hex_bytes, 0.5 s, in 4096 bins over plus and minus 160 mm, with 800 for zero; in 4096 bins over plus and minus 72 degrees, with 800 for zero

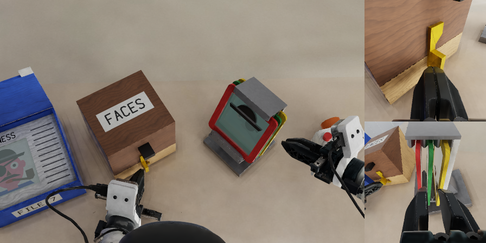R 198 733 330, -75 31 58, 66 42 62, 12. L -76 823 304, 23 26 94, 97 1 -24, 0. Camera 859, 1 89 45, 100 -1 0

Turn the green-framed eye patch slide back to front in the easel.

806800803800800800DBC80C7F6725800800800FFF
